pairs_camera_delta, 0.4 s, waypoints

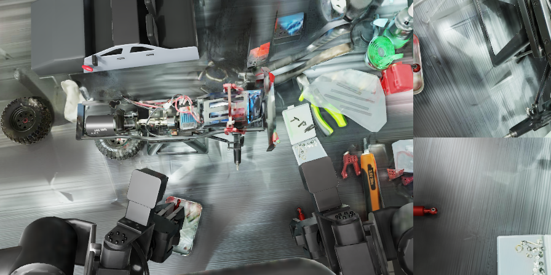R 186 158 776, -6 3 100, 96 -28 7, 32. L -60 138 772, 33 -19 92, 91 31 -27, 11. Camera 852, -7 -23 -97

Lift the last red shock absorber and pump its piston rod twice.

R: position x=+0 y=+0 z=+1 rotation rx=-1.0 ry=+0.2 rz=+0.4 grip=+1 | L: position x=-4 y=+7 z=+13 rotation rx=-4.4 ry=-3.5 rz=-0.3 grip=-11
